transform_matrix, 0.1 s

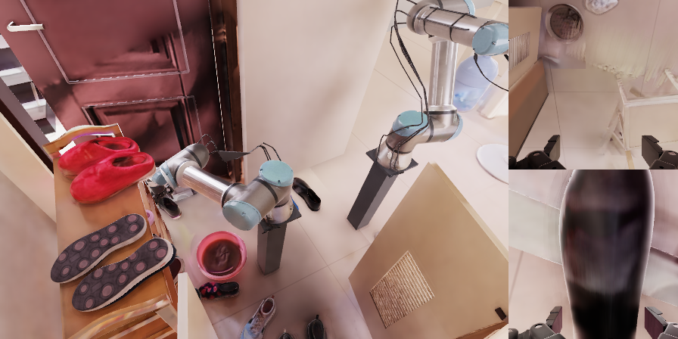R -601 -704 47, 24 10 -97, -37 93 0, 87. L 381 358 989, 48 -1 -88, -1 100 -1, 88. Camera 516 -635 1522, -58 28 -76, 43 90 0
right matrix: -0.899 -0.365 0.242 -0.601 -0.353 0.931 0.095 -0.704 -0.260 0.000 -0.966 0.047; gripper: 0.087
left matrix: -0.877 -0.006 0.481 0.381 -0.011 1.000 -0.007 0.358 -0.481 -0.011 -0.877 0.989; gripper: 0.088

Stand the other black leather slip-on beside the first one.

right matrix: -0.897 -0.365 0.248 -0.597 -0.353 0.931 0.094 -0.703 -0.266 -0.003 -0.964 0.039; gripper: 0.048
